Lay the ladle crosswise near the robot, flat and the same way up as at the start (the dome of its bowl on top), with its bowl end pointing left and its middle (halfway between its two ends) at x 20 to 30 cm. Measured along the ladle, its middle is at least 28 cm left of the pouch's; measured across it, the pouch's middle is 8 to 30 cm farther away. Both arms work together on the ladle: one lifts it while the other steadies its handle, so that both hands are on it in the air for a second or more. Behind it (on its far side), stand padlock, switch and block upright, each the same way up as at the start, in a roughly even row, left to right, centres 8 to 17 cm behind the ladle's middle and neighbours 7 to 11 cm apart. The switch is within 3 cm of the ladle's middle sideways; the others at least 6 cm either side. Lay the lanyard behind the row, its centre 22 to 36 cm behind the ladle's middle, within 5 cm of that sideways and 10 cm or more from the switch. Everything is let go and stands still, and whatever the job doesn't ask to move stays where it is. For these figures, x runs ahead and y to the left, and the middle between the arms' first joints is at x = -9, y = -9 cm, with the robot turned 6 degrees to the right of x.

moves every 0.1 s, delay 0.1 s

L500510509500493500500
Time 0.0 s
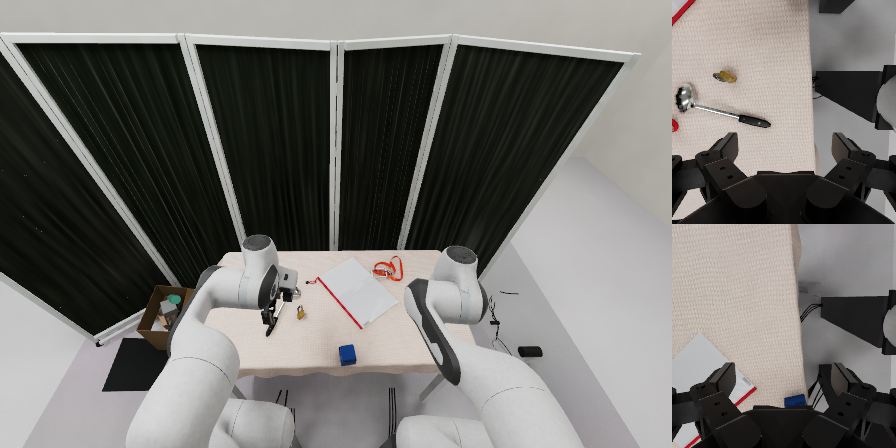C546 R578713352501600499491499400085e568628235 L453716359501600496494496400085e444627245

L499521518500487500500
L499532526500481500494
L499541530499477500494
L500545531499475500481
L501546532499475500485
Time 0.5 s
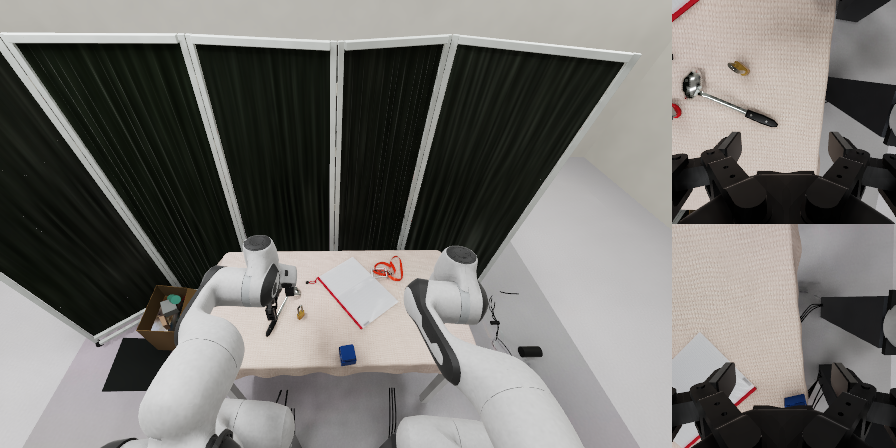C546 R578713352501600499491499400085e568628235 L452723367501600499514499401077e445624254

L501545532499475500473
L501544533499474500481
L501542534499474500478
L501542535499474500483
L501542536499474500492
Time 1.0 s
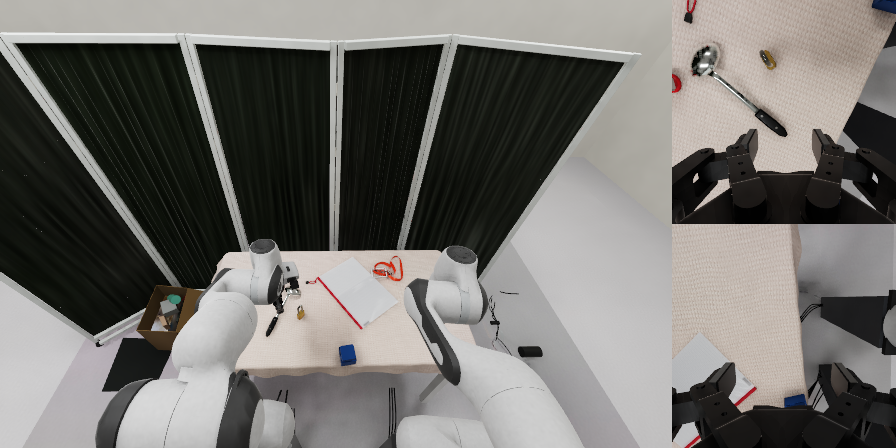C546 R578713352501600499491499400085e568628235 L451737376501600500540500408046e447621270

L502542537499474499500
L501543537499475499500
L501543537499475500500
L501544537498475500500
L501544537498475500500
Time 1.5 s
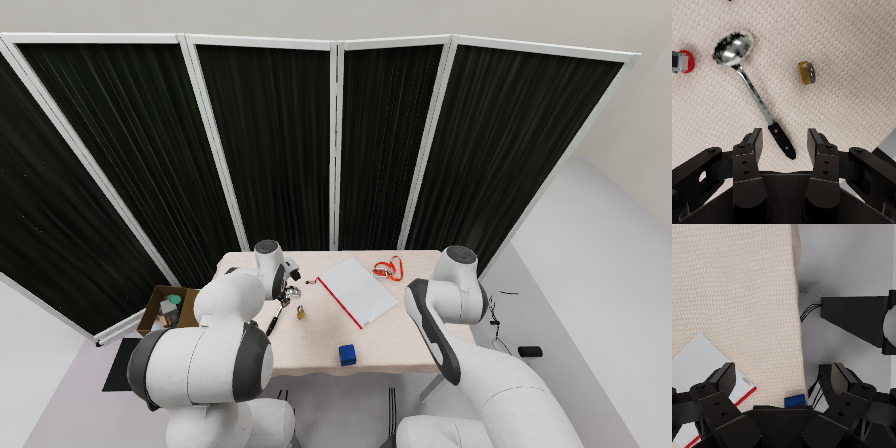C546 R578713352501600499491499400085e568628235 L450751389501600501569500427042e447621292

L500542536499476501500
L499539533499479501500
L499534528499482501500
L499524520499488501500
L498520517500490501500
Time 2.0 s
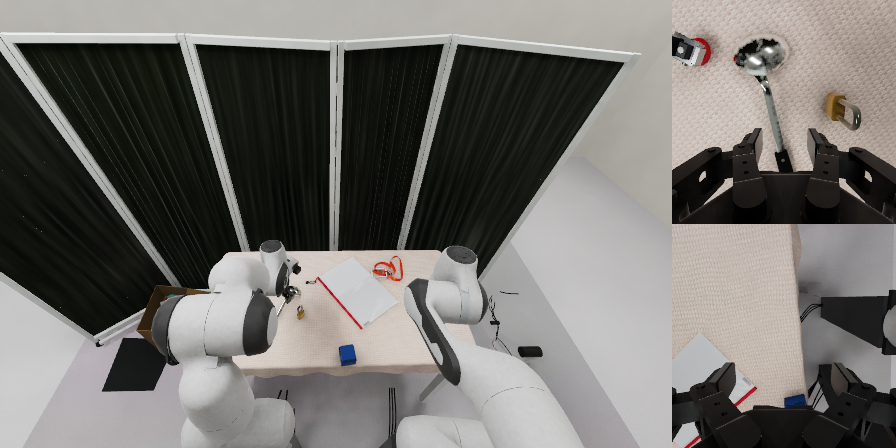C546 R578713352501600499491499400085e568628235 L450763399501600500584499446042e446625308

L498516515500491501500
L497515514500491501500
L497515512500492501500
L496515511500493501500
L497514510500494502500
